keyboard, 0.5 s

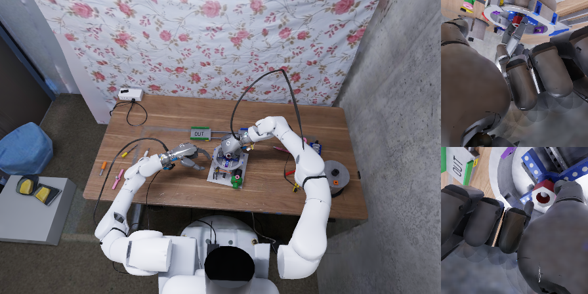R 68 1170 642, 2 96 26, 99 1 -11, 39, tips -61 -140 230, -59 -188 232, -21 -142 134, -1 -145 130, 17 -145 120. L -48 1107 564, 65 74 -18, 45 -17 88, 46, tips -81 140 217, -80 197 217, -35 150 115, -15 151 116, 7 157 113. Camera 1264, 2 86 51, 100 -2 0

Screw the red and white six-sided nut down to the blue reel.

R> q3 x39 thumb 3 -6 -1 index 2 6 -1 L> z2 index 0 1 0
